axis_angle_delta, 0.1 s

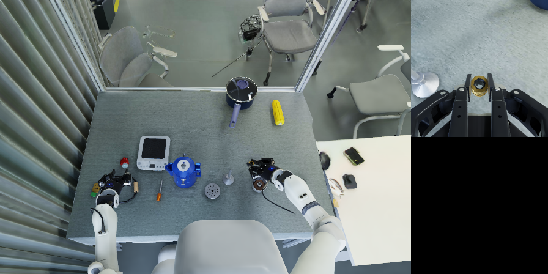R 517 -230 75, 63 48 -62, 61 -80 0, 26. L 490 374 74, 82 0 -57, 0 100 0, 57. Camera 45 15 1211, 48 -3 -88, -3 -100 1

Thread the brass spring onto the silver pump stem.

right position: -1.3 3.0 3.8; rotation: 0.00 -0.09 1.00 5.5; gripper: 2.0
left position: 0.0 0.0 0.0; rotation: 0.24 -0.83 -0.50 0.1; gripper: 5.6
